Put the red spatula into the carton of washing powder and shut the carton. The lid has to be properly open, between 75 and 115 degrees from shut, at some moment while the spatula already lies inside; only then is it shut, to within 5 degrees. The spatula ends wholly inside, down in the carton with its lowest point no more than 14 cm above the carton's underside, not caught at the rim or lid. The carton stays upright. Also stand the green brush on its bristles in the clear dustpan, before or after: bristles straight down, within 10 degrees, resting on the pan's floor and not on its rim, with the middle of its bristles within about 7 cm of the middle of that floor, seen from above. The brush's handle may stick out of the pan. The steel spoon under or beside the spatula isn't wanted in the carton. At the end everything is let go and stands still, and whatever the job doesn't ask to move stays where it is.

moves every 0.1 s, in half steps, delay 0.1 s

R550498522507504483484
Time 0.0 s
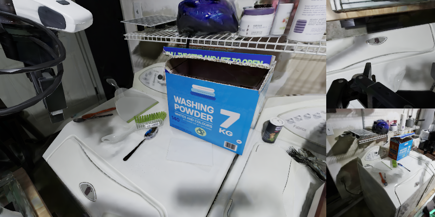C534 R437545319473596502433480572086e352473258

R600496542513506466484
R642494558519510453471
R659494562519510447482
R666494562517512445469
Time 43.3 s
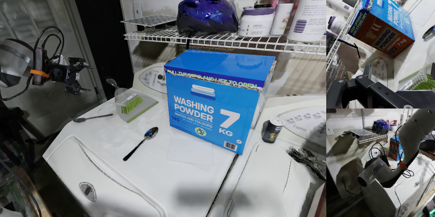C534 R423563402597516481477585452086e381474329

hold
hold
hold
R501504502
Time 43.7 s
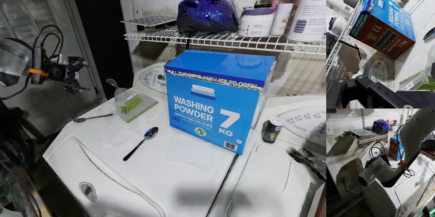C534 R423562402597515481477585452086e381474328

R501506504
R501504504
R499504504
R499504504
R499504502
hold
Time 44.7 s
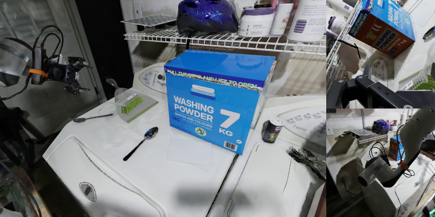C534 R423563402597516481477584452086e381474328

hold
hold
hold
hold
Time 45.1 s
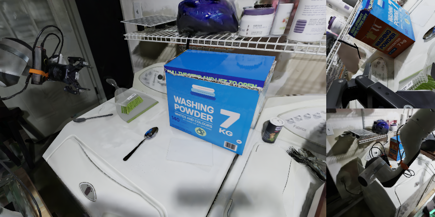C534 R423563402597516481477584452086e381474328

hold
hold
hold
hold
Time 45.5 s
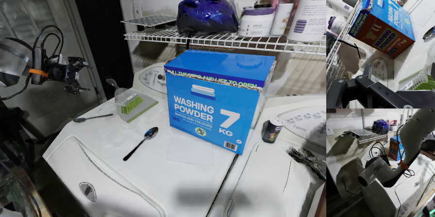C534 R423563402597516481477584452086e381474328

done
